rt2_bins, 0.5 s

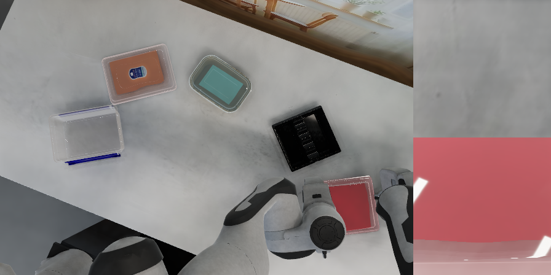R 540 -511 14, -12 20 -97, 87 50 -1, 22. L 446 -349 13, 12 -21 -97, 86 50 0, 24. Camera 438 -14 973, 8 4 -100, 40 -92 0

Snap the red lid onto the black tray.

0 127 130 128 128 128 128 180 129 126 128 128 128 128 176
